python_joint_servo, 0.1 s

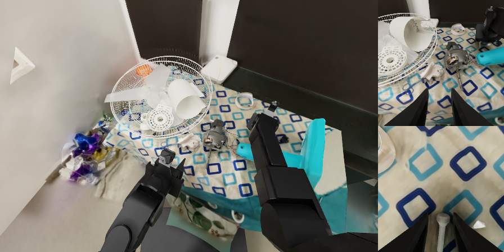R joints -15 -1 -3 -64 -4 -31 48, 579 -281 19, 41 -28 -87, -55 -83 1, 34. L joints -27 -5 -17 118 -4 -9 -28, 379 57 178, 79 -40 -47, -45 -89 0, 30. Torso joints 0. Base. Camera 218 24 655, 50 0 -87, 0 -100 0
right.servo_j([-0.262, -0.016, -0.045, -1.122, -0.077, -0.541, 0.832])
right.gripper.move(0.034)
left.servo_j([-0.477, -0.082, -0.305, 2.053, -0.072, -0.162, -0.487])
left.gripper.move(0.030)
torso.move(0.000)
base.move(0.000, 0.000, 0.000)

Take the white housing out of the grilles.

pass
